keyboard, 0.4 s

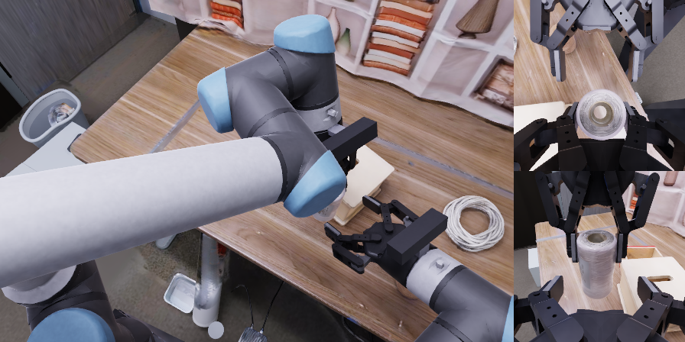R 163 576 251, -52 42 74, 82 -1 57, 85. L 130 562 289, 24 91 -35, -82 0 -58, 47. Camera 795, 0 86 51, 100 0 0

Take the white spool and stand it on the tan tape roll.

R> a14 f11 w20 x12 L> x40
